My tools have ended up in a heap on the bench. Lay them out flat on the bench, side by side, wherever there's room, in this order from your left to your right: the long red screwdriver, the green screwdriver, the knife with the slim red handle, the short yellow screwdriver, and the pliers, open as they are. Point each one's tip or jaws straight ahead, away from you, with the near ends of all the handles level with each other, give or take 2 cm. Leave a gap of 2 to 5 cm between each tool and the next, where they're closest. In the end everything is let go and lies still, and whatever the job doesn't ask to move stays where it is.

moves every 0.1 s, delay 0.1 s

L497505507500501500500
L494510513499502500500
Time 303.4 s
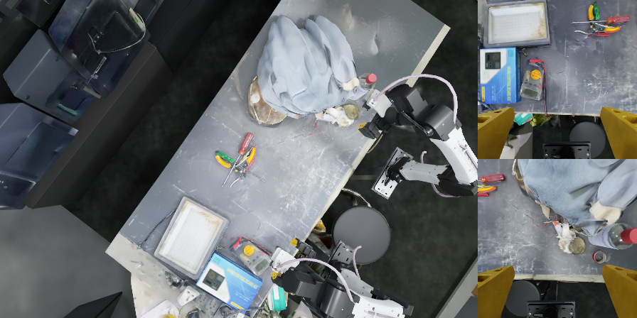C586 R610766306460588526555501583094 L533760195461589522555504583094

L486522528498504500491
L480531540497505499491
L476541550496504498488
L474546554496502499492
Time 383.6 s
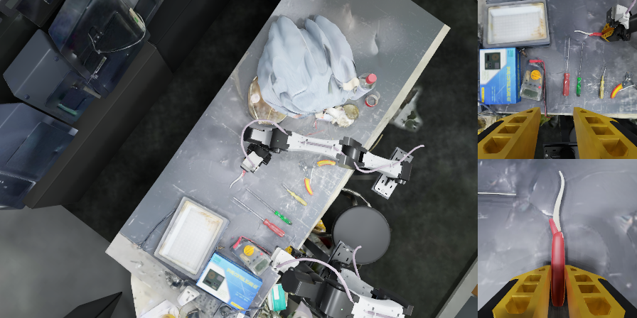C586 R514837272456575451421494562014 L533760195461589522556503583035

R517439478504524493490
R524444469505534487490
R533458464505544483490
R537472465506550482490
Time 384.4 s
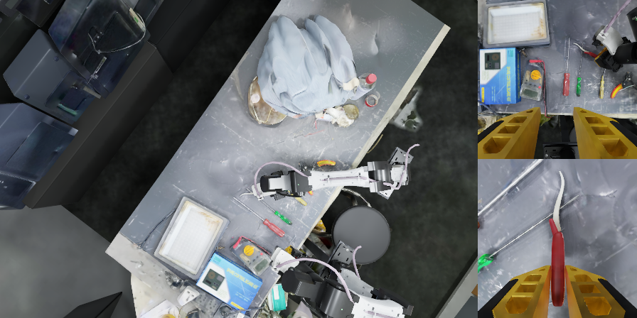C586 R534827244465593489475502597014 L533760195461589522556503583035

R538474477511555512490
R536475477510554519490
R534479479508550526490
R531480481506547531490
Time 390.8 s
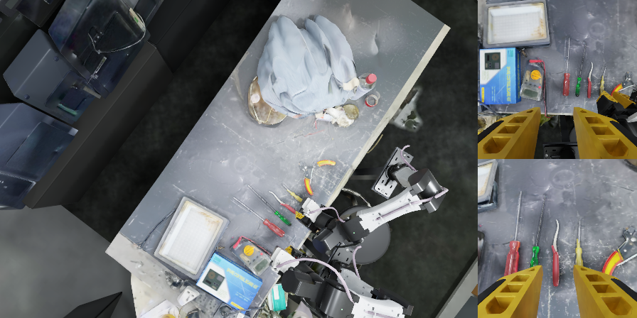C586 R558809225439570537560511579032 L533760195461589523556503583035

R498489498497499502500
R498493497
R498496497
R498496497
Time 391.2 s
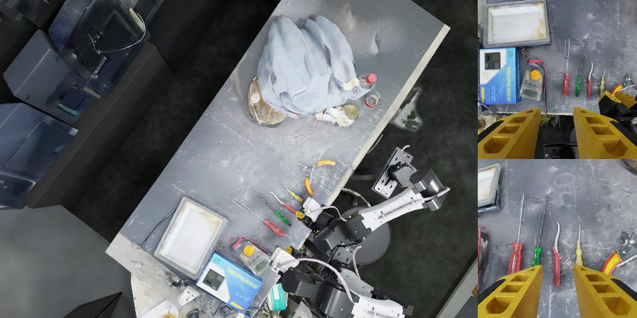C586 R558807225438569536560512579032 L533760195461589523556503583035

R498496497
R498496497
R498496497
R498496497
R498496498
R498495498
R498495499
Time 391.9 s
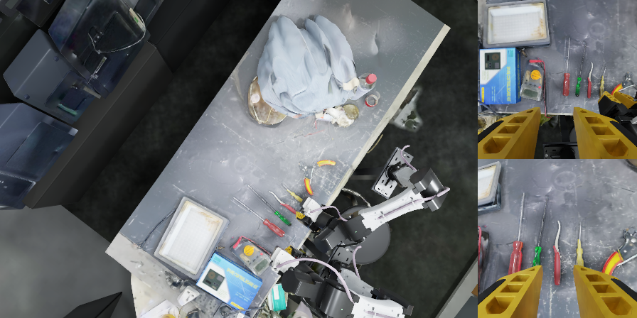C586 R558808225438570535559513579032 L533760195461589522556503583035

R498495499
R498495499
R498495499
R498495499
R498495499
R498495499
R498496500
R499498500
hold
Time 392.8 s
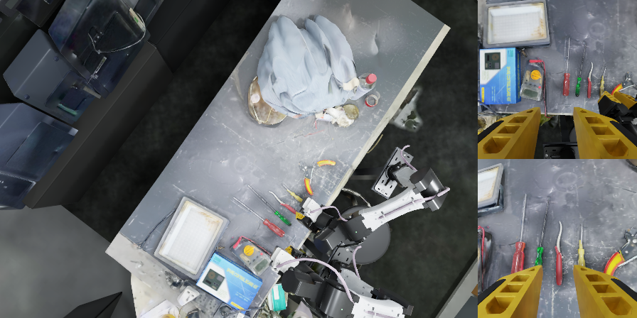C586 R557807224437570535559514579032 L533760195461589522556503583035

hold
hold
hold
hold
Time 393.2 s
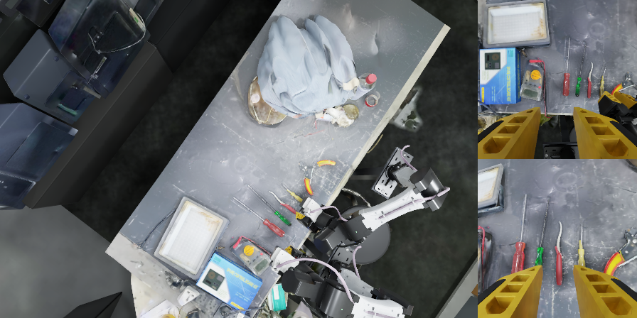C586 R557806224437570535559514579032 L533760195461589522556503583035

hold
hold
hold
hold
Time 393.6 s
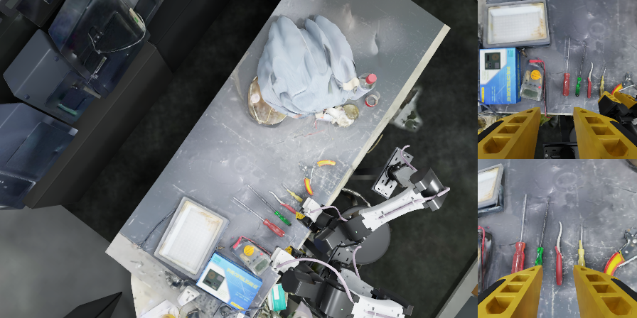C586 R557806224437570535559514579032 L533760195461589522556503583035

done
